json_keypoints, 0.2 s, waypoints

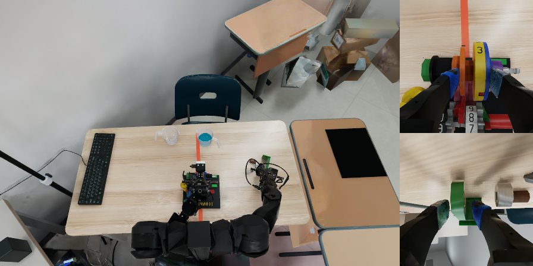R 382 -362 24, 63 -24 -74, 36 93 0, 28. L 319 -10 125, 64 -3 -76, -4 -100 0, 35. Camera -87 -10 1242, 50 0 -87, -3 -100 -2
{"right": {"points": [306.5, -333.5, 112.7, 373.8, -384.9, 24.3, 391.1, -339.9, 24.5]}, "left": {"points": [241.2, -7.0, 216.4, 317.4, -38.0, 124.8, 319.7, 17.2, 124.6]}}

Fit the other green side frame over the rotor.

{"right": {"points": [306.1, -334.7, 112.7, 378.8, -372.5, 24.4, 385.8, -353.8, 24.5]}, "left": {"points": [241.5, -6.8, 216.6, 317.2, -30.0, 124.1, 318.8, 11.2, 124.3]}}
